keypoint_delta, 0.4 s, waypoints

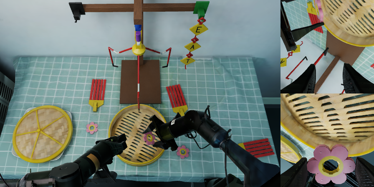R 30 787 177, -61 79 -7, 57 39 -72, 56. L -79 681 147, 45 67 59, -82 58 -3, 31. Camera 949, -1 91 41, 100 1 0

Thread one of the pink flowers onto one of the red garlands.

R448478486476463493439450491 L491518487502515479508507486
